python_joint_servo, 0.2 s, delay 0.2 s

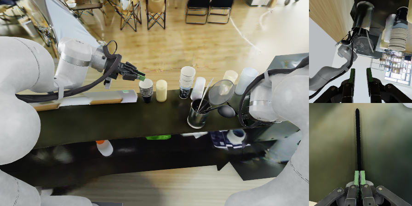R joints -18 29 -1 -125 84 161 -118, 559 -499 21, 47 17 -87, 36 -93 1, 6. L joints 2 4 -3 -118 -65 104 -75, 545 85 359, -2 -88 -47, 96 11 -25, 26. Camera -5 -6 868, 61 4 -79, 4 -100 -2
right.servo_j([-0.321, 0.506, -0.022, -2.182, 1.462, 2.802, -2.053])
right.gripper.move(0.006)
left.servo_j([0.043, 0.064, -0.050, -2.066, -1.136, 1.807, -1.311])
left.gripper.move(0.026)

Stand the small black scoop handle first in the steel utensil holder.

right.servo_j([-0.291, 0.236, -0.082, -2.325, 1.130, 2.745, -1.724])
right.gripper.move(0.000)
left.gripper.move(0.025)
